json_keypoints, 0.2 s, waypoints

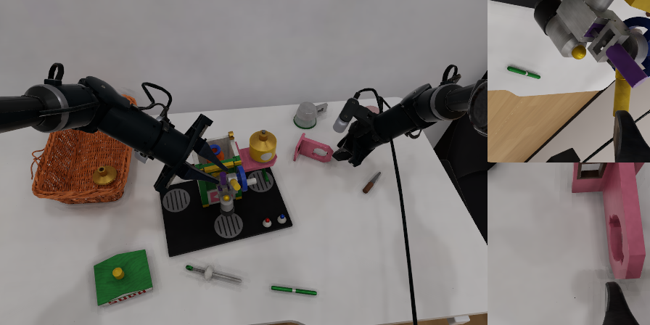R 496 -289 59, 28 42 -87, 84 -54 2, 27. L 363 5 199, -16 -72 -68, 59 -62 52, 21. Camera 8 -5 695, 60 -7 -80, -11 -99 0
{"right": {"points": [462.2, -339.2, 163.1, 476.2, -276.7, 58.9, 515.9, -302.0, 59.7]}, "left": {"points": [382.5, 91.4, 279.6, 375.3, -7.6, 209.3, 351.3, 17.6, 188.0]}}

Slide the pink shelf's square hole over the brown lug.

{"right": {"points": [468.7, -331.1, 150.0, 481.9, -267.9, 46.3, 520.9, -292.6, 46.5]}, "left": {"points": [382.6, 91.5, 279.6, 375.3, -7.5, 209.2, 351.5, 17.6, 188.1]}}
